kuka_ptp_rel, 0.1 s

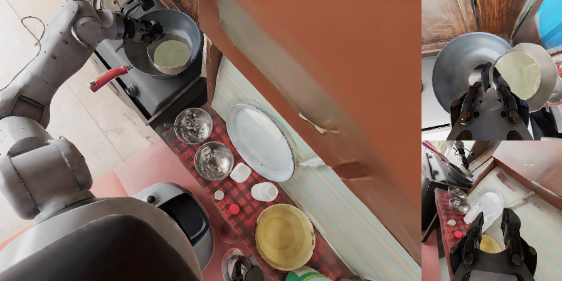R joints -152 -56 111 -132 -110 -6 -59, 187 -163 269, 52 82 23, 52 -52 68, 39. L joints 111 -32 -132 -91 19 -26 -48, 415 588 239, 78 -11 -62, -11 -99 5, 2. Camera 226 36 875, 15 20 -97, 80 -60 0

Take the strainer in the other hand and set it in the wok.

R: GRIP(40.2)
L: PTP_REL {A1 -1.10, A2 0.76, A3 1.49, A4 2.79, A5 -0.27, A6 -0.23, A7 0.91}
L: GRIP(0.0)
